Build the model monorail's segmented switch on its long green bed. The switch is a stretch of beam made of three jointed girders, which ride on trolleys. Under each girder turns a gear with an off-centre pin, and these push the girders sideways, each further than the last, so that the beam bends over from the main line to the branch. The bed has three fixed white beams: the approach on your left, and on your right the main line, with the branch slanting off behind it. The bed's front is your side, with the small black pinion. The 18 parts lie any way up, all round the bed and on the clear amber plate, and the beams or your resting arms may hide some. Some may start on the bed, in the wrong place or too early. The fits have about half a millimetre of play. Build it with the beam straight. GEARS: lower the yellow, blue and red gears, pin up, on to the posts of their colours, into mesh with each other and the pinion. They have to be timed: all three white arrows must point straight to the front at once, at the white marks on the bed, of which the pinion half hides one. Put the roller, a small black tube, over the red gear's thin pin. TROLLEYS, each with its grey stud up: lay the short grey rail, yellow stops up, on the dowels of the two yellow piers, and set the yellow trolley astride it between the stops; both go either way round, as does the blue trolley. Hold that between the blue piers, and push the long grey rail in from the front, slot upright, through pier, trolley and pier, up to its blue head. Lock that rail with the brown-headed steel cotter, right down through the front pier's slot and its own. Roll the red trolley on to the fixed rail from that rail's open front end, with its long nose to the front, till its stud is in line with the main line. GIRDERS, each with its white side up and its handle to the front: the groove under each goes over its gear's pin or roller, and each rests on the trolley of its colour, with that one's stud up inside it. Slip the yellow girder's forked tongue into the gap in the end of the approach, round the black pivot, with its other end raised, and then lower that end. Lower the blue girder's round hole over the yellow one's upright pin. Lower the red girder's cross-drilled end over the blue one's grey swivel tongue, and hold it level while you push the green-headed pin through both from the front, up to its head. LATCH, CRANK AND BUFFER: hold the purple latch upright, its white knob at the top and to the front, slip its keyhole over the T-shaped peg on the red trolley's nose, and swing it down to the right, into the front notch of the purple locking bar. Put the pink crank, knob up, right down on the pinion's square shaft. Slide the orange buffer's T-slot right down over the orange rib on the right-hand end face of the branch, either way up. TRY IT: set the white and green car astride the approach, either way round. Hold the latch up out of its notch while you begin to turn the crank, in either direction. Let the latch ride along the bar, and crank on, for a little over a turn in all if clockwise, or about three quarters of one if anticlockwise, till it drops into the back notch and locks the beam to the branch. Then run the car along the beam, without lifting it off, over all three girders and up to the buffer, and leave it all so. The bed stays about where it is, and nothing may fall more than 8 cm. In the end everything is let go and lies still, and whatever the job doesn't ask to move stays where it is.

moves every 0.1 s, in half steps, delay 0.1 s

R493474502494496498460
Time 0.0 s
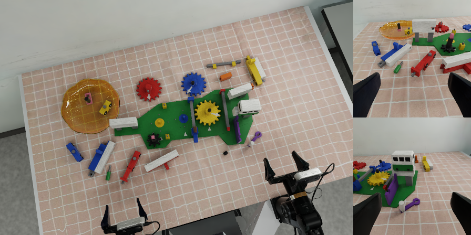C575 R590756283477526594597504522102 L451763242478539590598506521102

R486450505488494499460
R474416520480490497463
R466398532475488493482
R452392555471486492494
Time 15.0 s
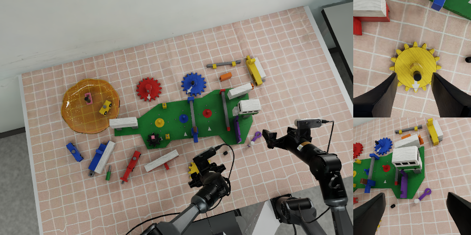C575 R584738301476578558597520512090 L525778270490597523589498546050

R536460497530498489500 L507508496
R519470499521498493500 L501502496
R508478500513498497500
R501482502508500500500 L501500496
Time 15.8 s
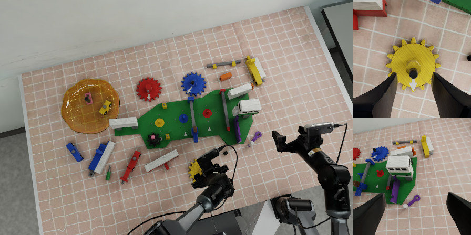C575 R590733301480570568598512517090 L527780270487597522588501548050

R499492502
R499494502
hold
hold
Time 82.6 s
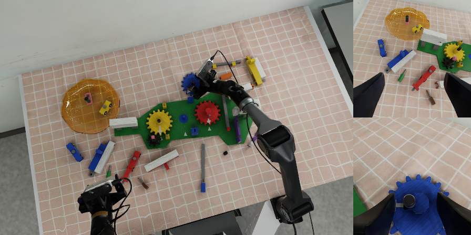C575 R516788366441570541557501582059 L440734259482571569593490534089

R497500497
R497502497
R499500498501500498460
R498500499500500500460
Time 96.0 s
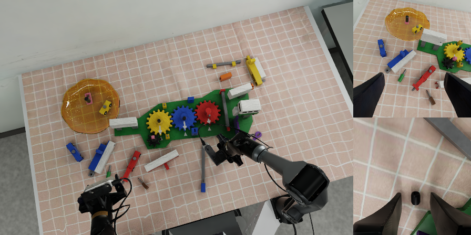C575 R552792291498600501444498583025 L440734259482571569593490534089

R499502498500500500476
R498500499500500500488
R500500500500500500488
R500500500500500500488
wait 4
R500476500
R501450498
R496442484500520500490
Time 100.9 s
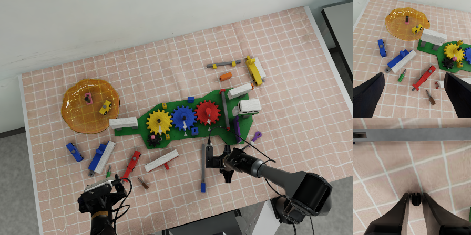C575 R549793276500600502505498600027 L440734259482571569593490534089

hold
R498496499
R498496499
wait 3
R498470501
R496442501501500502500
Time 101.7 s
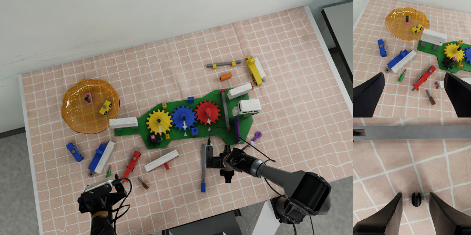C575 R549793276500600502504498600037 L440734259482571569593490534089

R477408515509500513500
R462388527515500521500
R446370537523500531500
R441358540526500536500
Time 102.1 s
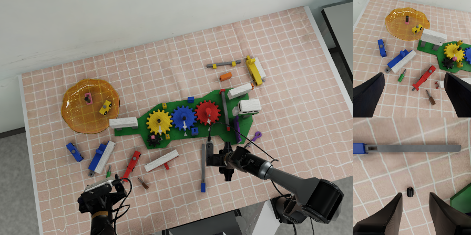C575 R545780279491599508504492600037 L440734259482571569593490534089

R449348542529502539500
R457344544531504539500
R480350559538508537500
R498356576543514534500
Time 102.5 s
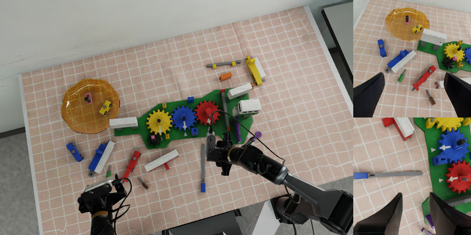C575 R536757287470592524508477597037 L440734259482571569593490534089

R531388606551520524500
R556416629555526517500
R578448639558526507500
R591470639557526503500
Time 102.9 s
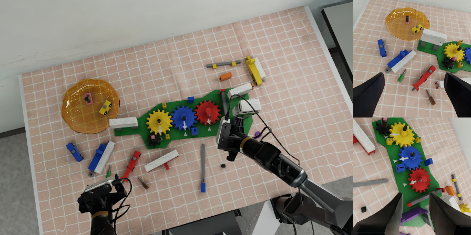C575 R541741304463578551522454586037 L440734259482571569593490534089

R594478629559516504500
R590476620562508507500
R570474585558492514500
R549472555554482521500
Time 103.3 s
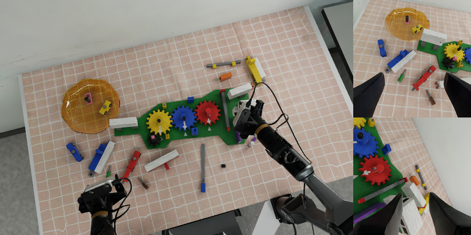C575 R557741325469557576530430565037 L440734259482571569593490534089

R533492507542468522500
R524508473532458519500
R512542426510450517500
R502566393494444515500
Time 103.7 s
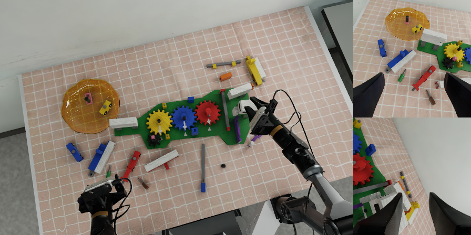C575 R565743328451536580528420553037 L440734259482571569593490534089

R491580373474446518500
R483586365464450519500
R475594371448458523500
R468604380437464525500
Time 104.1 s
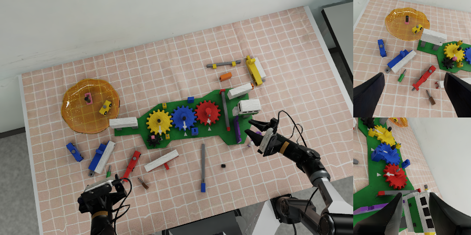C575 R565756308428538558518430569037 L440734259482571569593490534089

R466608396430470520500
R464606410429476518500
R467596423434482513500
R470588428439486510500
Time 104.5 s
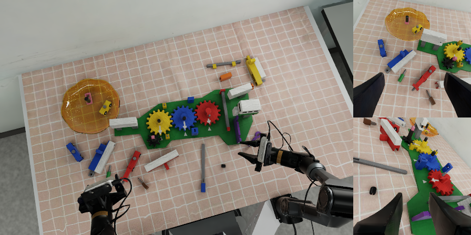C575 R560773291416546529512462592037 L440734259482571569593490534089

R475572433448488507500
R477558438455490504500
R483542450464492505500
R486532459470494502500
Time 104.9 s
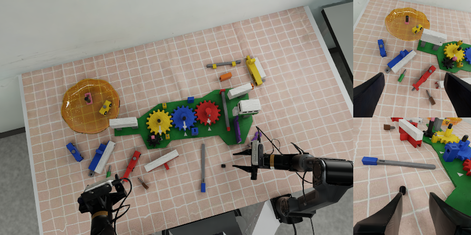C575 R556785280414549510506490599037 L440734259482571569593490534089

R491518473481496503500
R494508484489498503500
R496504491493498502500
R496502493
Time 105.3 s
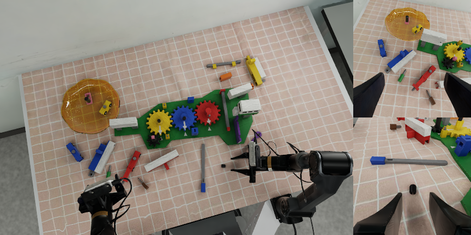C575 R555788277413550505504498600037 L440734259482571569593490534089

R496500493
R498500493
R497500495
R499500496
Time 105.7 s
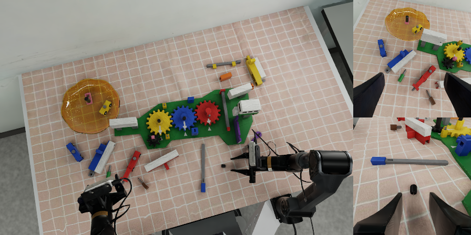C575 R555788277413549504504499600037 L440734259482571569593490534089

hold
hold
hold
hold
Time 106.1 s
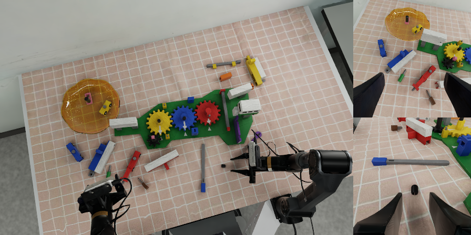C575 R555788276413549503504500600037 L440734259482571569593490534089

hold
R484508498
R468514496500502500500
R461518500
R463520507
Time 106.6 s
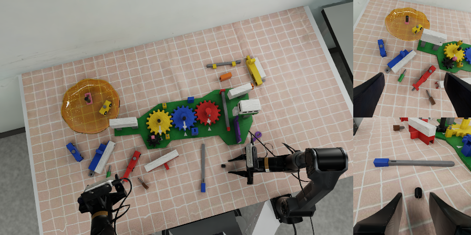C575 R550790274413549501503502600037 L440734259482571569593490534089

R470516511
R478514511
R486508513
R488506513
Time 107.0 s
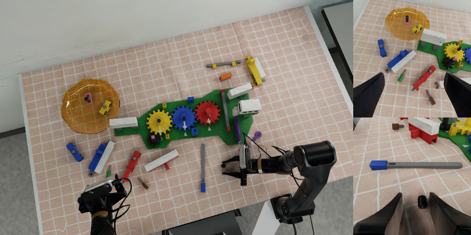C575 R547792274413549502503503600037 L440734259482571569593490534089

R492502512
R496502514
R498500514
R499500512
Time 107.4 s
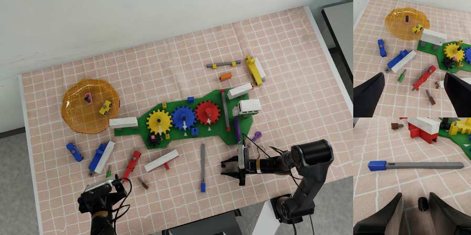C575 R546793274413549502504503600037 L440734259482571569593490534089

R499500512
R499500512
R499500510504502501463
R500500506502502501463
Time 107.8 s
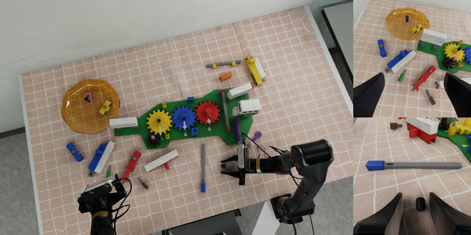C575 R546793275413549503505502600023 L440734259482571569593490534089

R501500504500500500478
R499500502500500500488
R500500500500500500488
R501500498498500499488
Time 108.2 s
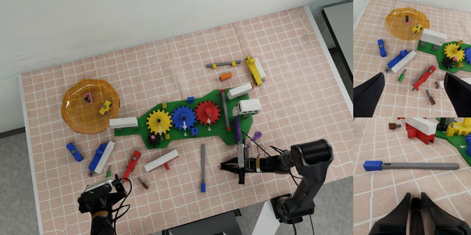C575 R545793276413549504505501600013 L440734259482571569593490534089

hold
hold
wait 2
R500476500 L512492524496514499500
R500454500 L524484550492528498500
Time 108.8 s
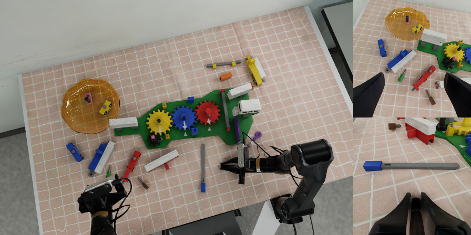C575 R545792276413549504505501600013 L440733260483570569594490533089

R500420516516502502490 L543478584491548495500
R499400533532502504490 L556484606488560492500
R501386550553504504490 L572500623488570491500
R503380565565504503490 L583514630491574489500
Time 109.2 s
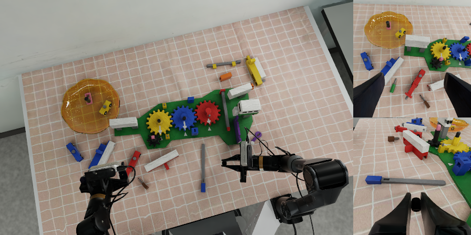C575 R544776280411544511506486599013 L447730277505574567599489505089

R503396582574504495490 L589536630497574489500
R500414591576506487490 L593546625501572488500
R497436603577506477490 L594560619508568488500
R494448614576508471490 L596568613510566486500
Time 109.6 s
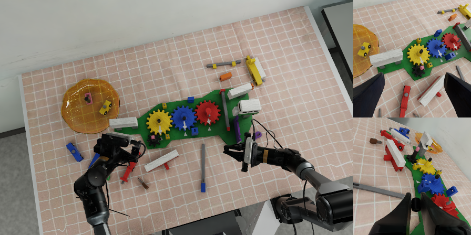C575 R544762294413540529504447585013 L460737299534574558593483466089

R492450622575508467490 L598576605514560485500
R491450624574510464490 L599580599516556486500
R490444622571512461490 L596584588518550486500
R488444619567512458490 L592584581521546485500
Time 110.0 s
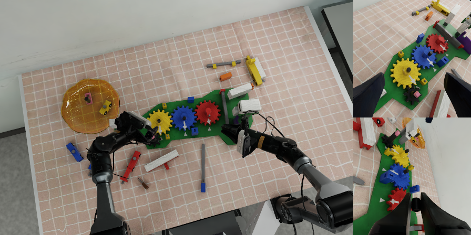C575 R542755312420539546494419559013 L473750315554567551579482441089

R485438616564514453490 L584580566520538487500
R484432612563514453490 L577574554518532486500
R490434605552520446490 L566562541516526488500
R498436601543526441490 L558554532513522489500
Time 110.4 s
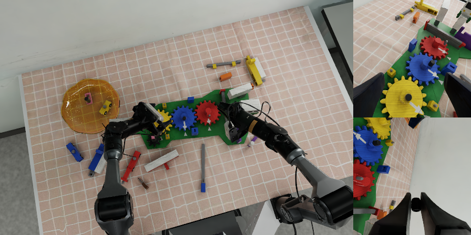C575 R538744331432537564473407525013 L485765326567560545564484425089

R508440585530532436490 L546542521511516491500
R517442569520536433490 L539532515508514492500
R501438534513524429490 L525516507506510493500
R482432504508512425490 L516502502504506493500
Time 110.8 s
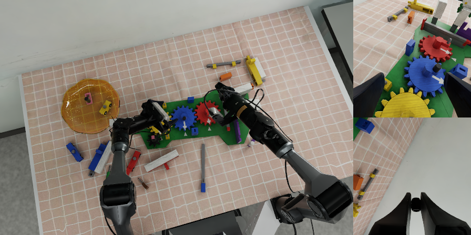C575 R538731344457542580444418513013 L491774331571556543558487420089

R457448466499490427490 L511496497502504494500
R443466441492476429490 L509494496502504494500
R449526434479468432490 L509496496501504496500
R461580438470468434490 L510496494499504496500
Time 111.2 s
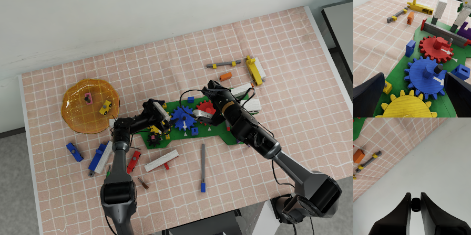C575 R527721338471557577413450505013 L492774331572554543558488419089

R486630453466480443490 L507496496
R508654469466490451490 L507498496
R528654481469498461490
R540652484470502465490
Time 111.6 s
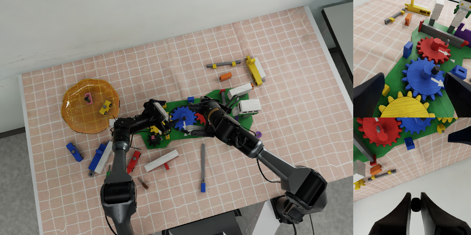C575 R525743332483576563403477502013 L493773331574553542556487418089

R542634482473504470490
R544618483476504473490
R539598486481504478490
R535584487486504482490
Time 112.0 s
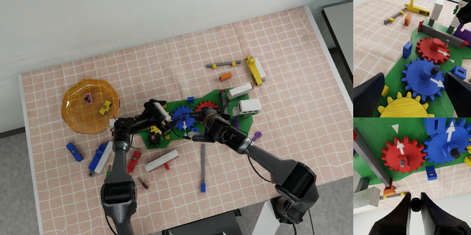C575 R531764329496585552400493505013 L493773331574553542556487418089

R525566492491504489490
R517552498495502495490
R510530503
R509514505
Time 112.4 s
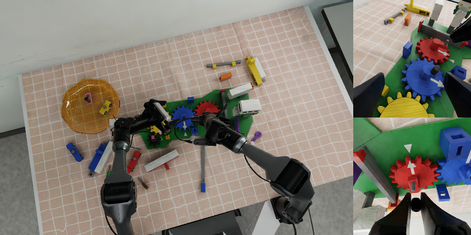C575 R533773327500587548400498505013 L493773331574553542556487418089

R509504505
R509502505
R510502503
R512502503
R510502503
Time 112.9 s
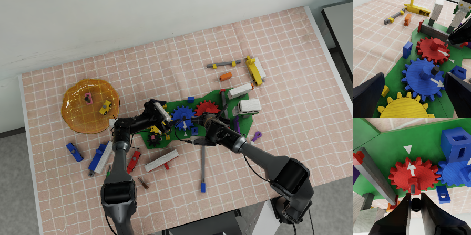C575 R533774328501587549400498506013 L493773331574553542556487418089

R506502502
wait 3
R500502500496500501490
R502504501492500500490
R500506500492500500490
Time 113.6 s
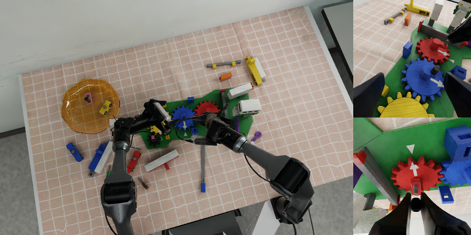C575 R534774328501588548400498506013 L493773330574553542556487418089

R498506499494500500490
R496506499
R498506499
R498508499
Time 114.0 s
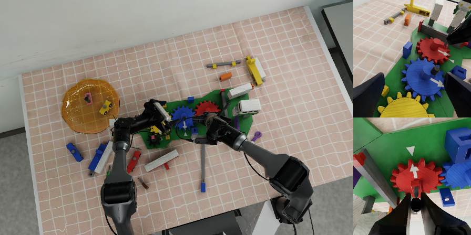C575 R534775328501589546400498506013 L493773330574553542556487418089

R498508499
R498508499
R498510499
R498508499
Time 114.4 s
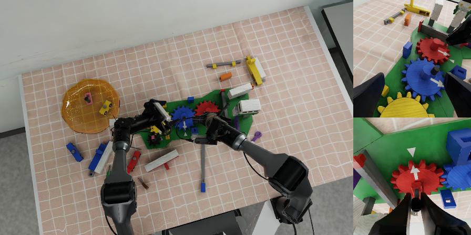C575 R534776328501589545400498506013 L493773330574553542556487418089

R498506499
R498506499
R499504498
hold
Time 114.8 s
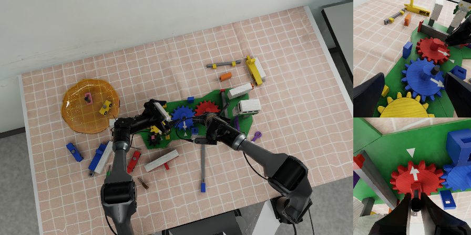C575 R534777328501589545400498506013 L493773330574553542556487418089

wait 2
R499506498
R497512497
R495514495502500501490
R495516495
R497514497
